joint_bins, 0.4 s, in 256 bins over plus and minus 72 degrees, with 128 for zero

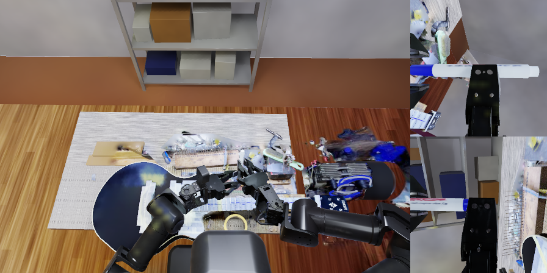R joints -72 -64 101 -140 97 7 53, 446 -76 281, 87 39 -29, -37 92 12, 15. L joints -3 22 -28 -119 35 34 -19, 421 -68 198, 45 -88 -14, -84 -47 28, 33. Camera 70 33 1198, 47 3 -88, 3 -100 -2

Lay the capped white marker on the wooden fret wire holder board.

128 128 128 128 128 128 128 0 128 128 128 128 128 128 128 0
